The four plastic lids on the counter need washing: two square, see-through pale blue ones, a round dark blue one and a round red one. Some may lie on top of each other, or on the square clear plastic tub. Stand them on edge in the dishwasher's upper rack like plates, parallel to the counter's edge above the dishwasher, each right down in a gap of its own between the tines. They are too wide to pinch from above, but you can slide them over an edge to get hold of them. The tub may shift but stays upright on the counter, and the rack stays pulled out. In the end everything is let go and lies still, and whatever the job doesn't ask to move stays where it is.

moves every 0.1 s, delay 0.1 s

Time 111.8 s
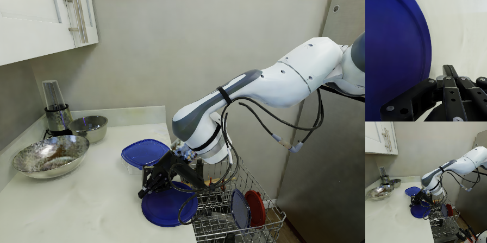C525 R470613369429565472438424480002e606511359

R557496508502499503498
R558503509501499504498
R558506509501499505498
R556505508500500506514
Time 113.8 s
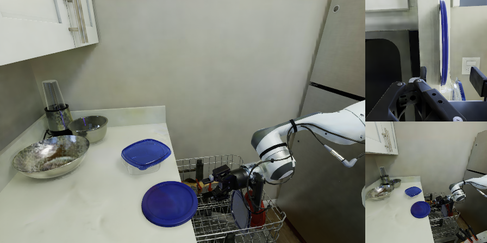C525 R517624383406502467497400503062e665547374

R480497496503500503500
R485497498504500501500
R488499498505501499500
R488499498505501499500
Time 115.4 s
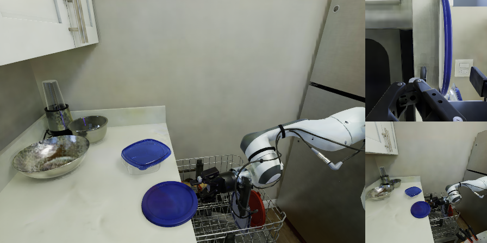C525 R508623381406498467501400501062e661555379

R503502498
R503501499
R503501500
hold
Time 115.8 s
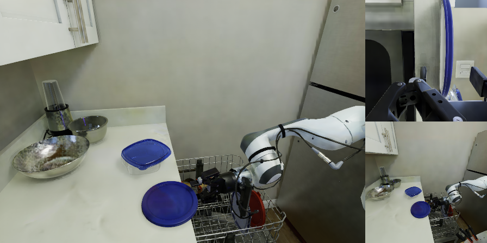C525 R508623380406500466500400500062e660554379

hold
hold
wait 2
R496499490499500500494
R493499480499500500494
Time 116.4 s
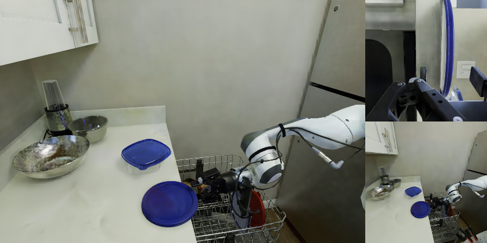C525 R508623380406501466499400500062e660553379

R493499481499500500460
R493500487500501500460
R494499495501501501460
R495499500501501501460
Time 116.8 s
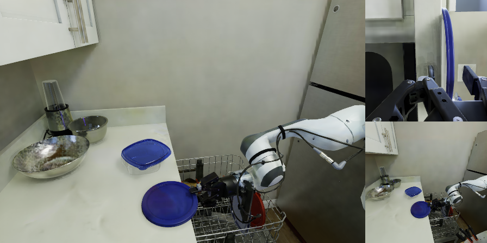C525 R508623375406500465499400501034e660553379

R495498502501501501466
R495498502501501501476
R495498502501501501486
R496498502501501501493
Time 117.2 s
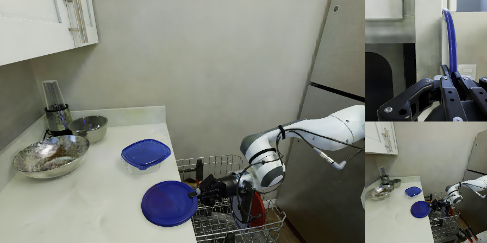C525 R507623375406501466499400500008e660553379

R497499501500501501493
R498499501500501501493
R499499502
R500499502
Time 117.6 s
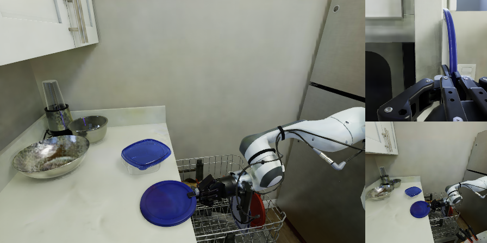C525 R507623375406500466500400500008e660555379

R501499502
R501499502
R508486503
R515473504500500499493
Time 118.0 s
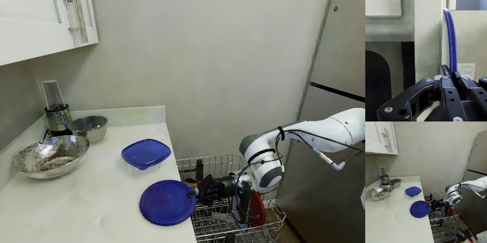C525 R506623375406500467500400500008e662554379

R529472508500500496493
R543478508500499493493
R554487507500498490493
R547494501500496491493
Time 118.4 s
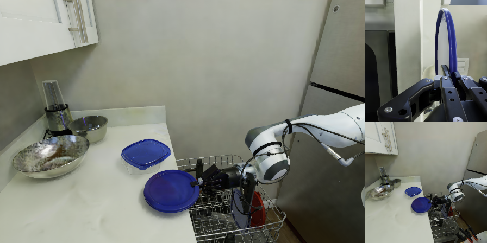C525 R513614382404500471500400499008e666548374

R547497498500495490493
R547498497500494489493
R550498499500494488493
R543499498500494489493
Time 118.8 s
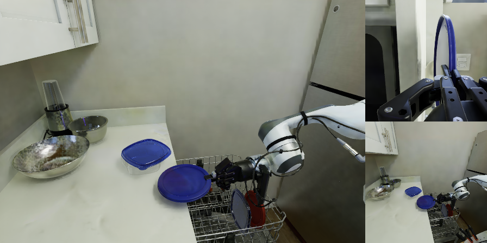C525 R524612385405506471495400499004e671537365

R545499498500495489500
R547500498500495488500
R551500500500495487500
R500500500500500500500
